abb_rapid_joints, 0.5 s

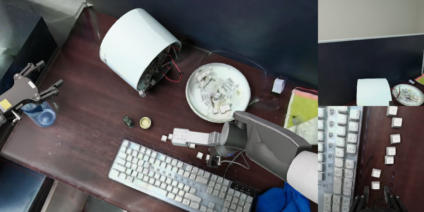R joints 97 11 -130 -85 62 37 31, 387 -4 32, -1 10 -99, 99 15 1, 31. L joints 57 39 -61 -114 -60 9 -46, 347 439 325, 91 -39 -12, -39 -92 -1, 65. Camera 113 54 1089, 32 13 -94, 38 -92 0
T_ROB_R: MoveAbsJ [96.7,11.4,-130.1,-85.3,62.3,36.7,30.9], vmax, fine, tool0;
T_ROB_R: g_MoveTo 30.8;
T_ROB_L: MoveAbsJ [57.2,38.9,-61.3,-114.4,-59.8,8.5,-46.0], vmax, fine, tool0;
T_ROB_L: g_MoveTo 64.6;

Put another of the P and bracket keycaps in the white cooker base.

T_ROB_R: MoveAbsJ [92.6,11.4,-128.8,-82.9,57.9,36.5,31.8], vmax, fine, tool0;
T_ROB_R: g_MoveTo 20.6;
T_ROB_L: g_MoveTo 65.8;
